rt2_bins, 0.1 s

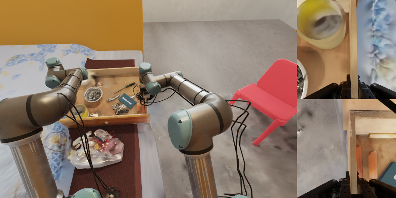R 637 106 480, 0 0 -100, -11 99 0, 11. L 656 647 483, -1 0 -100, -11 99 0, 12. Camera -52 65 1327, 65 2 -76, 4 -100 1

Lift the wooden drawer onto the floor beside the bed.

0 128 128 125 128 128 128 255 128 128 125 128 128 128 255
